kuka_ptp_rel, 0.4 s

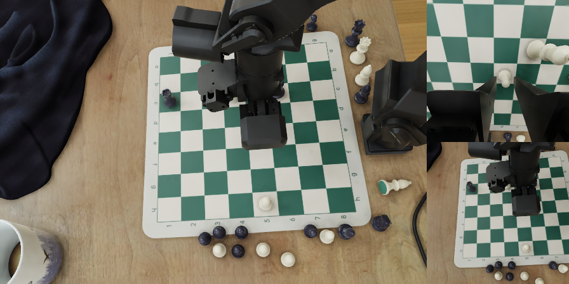R joints -14 81 41 -50 0 -16, 197 -49 34, 0 0 -100, 3 -100 0, 25. Camera 221 204 563, 9 -35 -93, -99 1 -10

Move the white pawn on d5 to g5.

PTP_REL {A1 0.11, A2 0.00, A3 0.00, A4 -0.01, A5 0.00, A6 0.12}
GRIP(0.0)
